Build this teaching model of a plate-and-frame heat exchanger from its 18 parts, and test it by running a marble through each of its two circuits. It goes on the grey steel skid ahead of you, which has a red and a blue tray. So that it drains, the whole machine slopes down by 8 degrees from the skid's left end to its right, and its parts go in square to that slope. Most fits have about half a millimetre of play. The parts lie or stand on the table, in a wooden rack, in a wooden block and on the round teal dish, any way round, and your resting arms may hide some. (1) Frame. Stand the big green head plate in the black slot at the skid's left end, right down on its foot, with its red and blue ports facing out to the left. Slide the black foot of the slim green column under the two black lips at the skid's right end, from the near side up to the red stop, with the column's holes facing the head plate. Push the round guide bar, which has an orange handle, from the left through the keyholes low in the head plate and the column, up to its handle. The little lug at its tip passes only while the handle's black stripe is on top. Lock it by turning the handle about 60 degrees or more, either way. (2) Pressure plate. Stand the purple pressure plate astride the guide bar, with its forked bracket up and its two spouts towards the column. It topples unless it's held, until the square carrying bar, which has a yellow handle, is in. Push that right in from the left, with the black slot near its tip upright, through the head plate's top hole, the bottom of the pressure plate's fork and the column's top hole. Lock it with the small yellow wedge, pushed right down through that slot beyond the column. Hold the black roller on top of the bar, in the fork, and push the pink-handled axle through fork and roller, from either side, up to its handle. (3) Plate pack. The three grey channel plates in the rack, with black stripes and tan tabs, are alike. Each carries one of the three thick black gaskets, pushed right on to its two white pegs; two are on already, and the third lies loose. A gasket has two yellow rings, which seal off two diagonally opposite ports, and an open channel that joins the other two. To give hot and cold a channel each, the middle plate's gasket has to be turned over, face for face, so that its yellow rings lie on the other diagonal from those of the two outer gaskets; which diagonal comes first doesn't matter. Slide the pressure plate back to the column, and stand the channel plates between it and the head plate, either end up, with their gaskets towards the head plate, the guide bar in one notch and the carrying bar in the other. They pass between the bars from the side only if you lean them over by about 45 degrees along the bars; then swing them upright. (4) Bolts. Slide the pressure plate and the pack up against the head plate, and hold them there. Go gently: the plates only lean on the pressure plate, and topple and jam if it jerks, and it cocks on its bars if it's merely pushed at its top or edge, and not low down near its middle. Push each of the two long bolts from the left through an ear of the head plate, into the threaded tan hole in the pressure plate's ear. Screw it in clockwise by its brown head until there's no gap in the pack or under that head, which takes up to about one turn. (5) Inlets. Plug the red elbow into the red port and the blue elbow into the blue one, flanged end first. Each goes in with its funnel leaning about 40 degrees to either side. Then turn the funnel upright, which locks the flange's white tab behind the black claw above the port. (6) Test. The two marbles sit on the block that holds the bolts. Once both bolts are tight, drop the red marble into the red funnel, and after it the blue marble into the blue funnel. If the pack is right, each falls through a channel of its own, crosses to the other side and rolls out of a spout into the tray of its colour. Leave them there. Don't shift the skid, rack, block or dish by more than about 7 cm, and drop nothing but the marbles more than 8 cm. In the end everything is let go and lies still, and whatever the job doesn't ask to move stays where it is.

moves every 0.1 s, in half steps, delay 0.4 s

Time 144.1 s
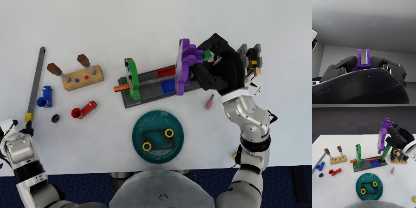C578 R520589290416445503508494599026e566633242 L390663265503580560400500505035e432630215

R496488468495482514490e504502492 L500500500500500500505
R503486476497488512490e504502494 L500500500500500500505
R507486484500492510490e502502496 L500500500500500500505
R512484493502498508490e502502496 L500500500500500500505
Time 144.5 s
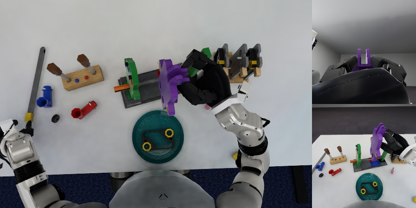C578 R513591281422438489486501599026e567634240 L390663265503580560400500505035e432630215

R514486497502500508490 L500500500500500500505
R514486497504502506490 L500500500500500500505
R514484499504502506490 L500500500500500500505
R514484499504502506490 L500500500500500500505
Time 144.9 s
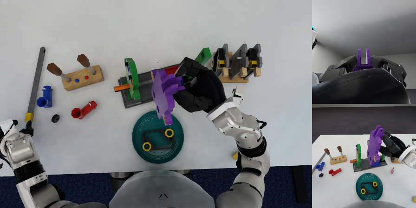C578 R512591279424436486479503598026e567634239 L390663265503580560400500505035e432630215

R512488499502502506490 L500500500500500500505
R508492498 L500500500500500500505
R504496498 L500500500500500500505
L500500500500500500505
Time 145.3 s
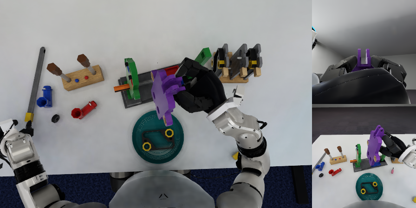C578 R512590278425436486479503598026e568634239 L390663265503580560400500505035e432630215

L500500500500500500505
L500500500500500500505
R498506506 L500500500500500500505
R495512512 L500500500500500500505
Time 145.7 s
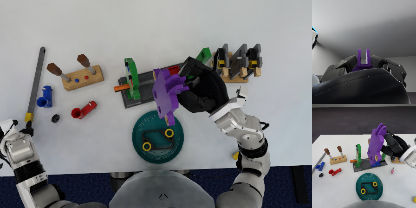C578 R513589278426434486479502598026e568634239 L390663265503580560400500505035e432630215

R491528526 L500500500500500500505
R488542537 L500500500500500500505
R484552545 L500500500500500500505
R482558549 L500500500500500500505
R482560549 L500500500500500500505
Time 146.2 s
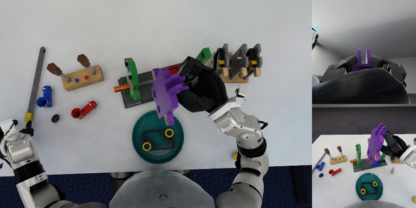C578 R513590279427433485479501598026e567635239 L390663265503580560400500505035e432630215

R482562549 L500500500500500500505
R480560547 L500500500500500500505
R478558547 L500500500500500500505
R480554545 L500500500500500500505
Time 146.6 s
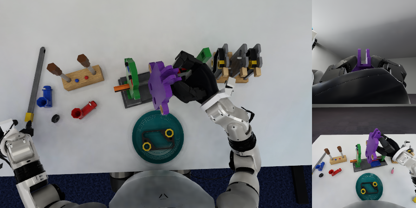C578 R510599287428432486479502598026e562638240 L390663265503580560400500505035e432630215

R482548539 L500500500500500500505
R485538529 L500500500500500500505
R485530521 L500500500500500500505
R487522517 L500500500500500500505
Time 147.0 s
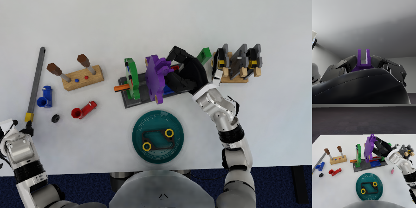C578 R508610296428432487480503598026e558639242 L390663265503580560400500505035e432630215

R487518515 L500500500500500500505
R489514511 L500500500500500500505
R490512510 L500500500500500500505
R490508506 L500500500500500500505
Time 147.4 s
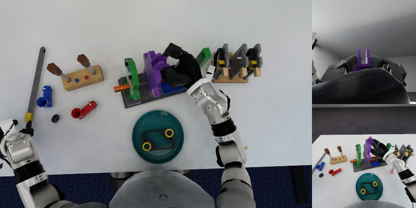C578 R506615301427433488480503598026e554639244 L390663265503580560400500505035e432630215

R488506505504496498490 L500500500500500500505
R488506505504496498490 L500500500500500500505
R488506505 L500500500500500500505
R490502502 L500500500500500500505
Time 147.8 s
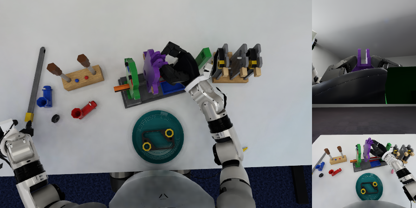C578 R506618303427433488481503598026e552639245 L390663265503580560400500505035e432630215

R490498498504498496490 L500500500500500500505
R490496496504498496490 L500500500500500500505
R490494496504496496490 L500500500500500500505
R490494496 L500500500500500500505
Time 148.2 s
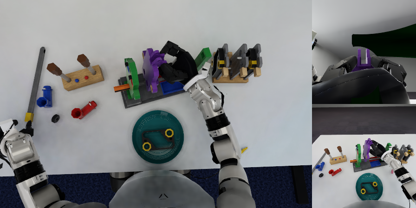C578 R505620305427432488481503598026e551638246 L390663265503580560400500505035e432630215

R492494496 L500500500500500500505
R494496496 L500500500500500500505
R496498498 L500500500500500500505
L500500500500500500505
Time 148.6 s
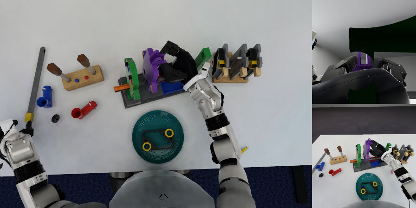C578 R505620305427433487481503598026e551638246 L390663265503580560400500505035e432630215

L500500500500500500505
L500500500500500500505
L500500500500500500505
R500502500 L500500500500500500505
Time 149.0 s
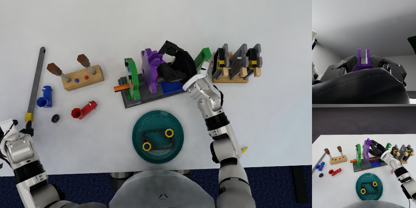C578 R504620305426434486479502598026e551638247 L390663265503580560400500505035e432630215

R500504500 L500500500500500500505
R500508500
R500512498
R498512498502500500490
R498512498
R498512498
R498508498
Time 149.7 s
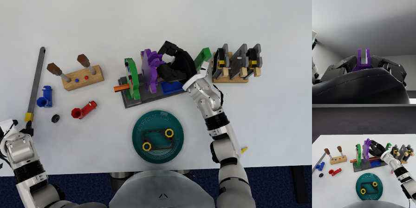C578 R504620304426434485479502598026e551638247 L390663265503580560400500505035e432630215

R498510498
R498512498
R498516498
R498518498
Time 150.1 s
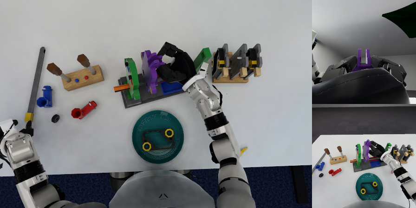C578 R504622304426435484479501598026e550638247 L390663265503580560400500505035e432630215

R498518500
R498518500
R498514498
R496512498
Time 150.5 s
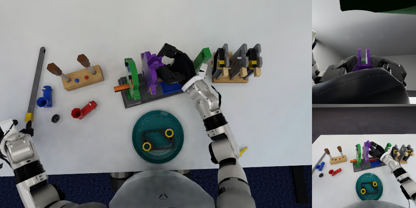C578 R504624304426435484479501598026e550638246 L390663265503580560400500505036e432630215

R498508500
R498506500
hold
hold
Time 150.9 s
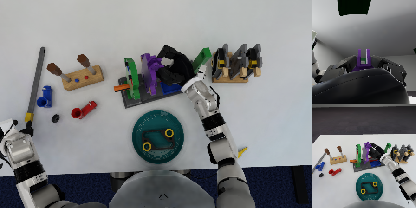C578 R503626304426434484478500598026e549639246 L390663265503580560400500505036e432630215

hold
hold
hold
L502506504
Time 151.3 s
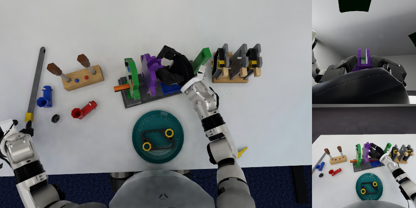C578 R503626304426434484479500598026e549639246 L390663265503580560400500505036e432630215

L502510508
L501518514
L503526514
L503526512
L502522510
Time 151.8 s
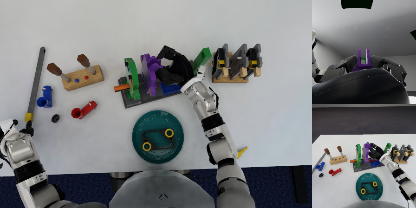C578 R503626304426434484479500598026e549639246 L390664266503580561400500505036e432630216

L502518510
L504518510
L504518508
L504516508500500500496
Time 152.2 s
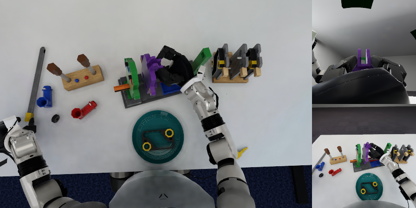C578 R503626304426434484479500598026e549639246 L390667268503579561400500505036e433630218

L504516508
L504512506500502500482
L504508502498502500483
L504504502498502500488
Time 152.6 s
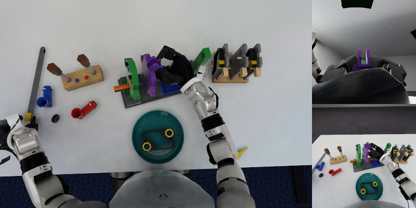C578 R503626304426434484479500598026e549639246 L390669270503580561400500505036e434631220

L504504502498502500495
L504504502
L504502502
L504502502
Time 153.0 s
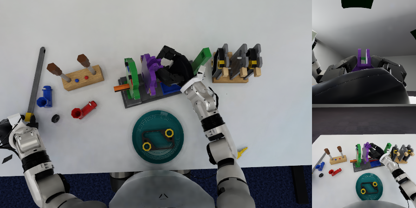C578 R503626304426434484479500598026e549639246 L390670270503579561400500505023e434631221

L504502502500500498489
L502502500500500498489
L502502500500500498493
L502502500500500500493
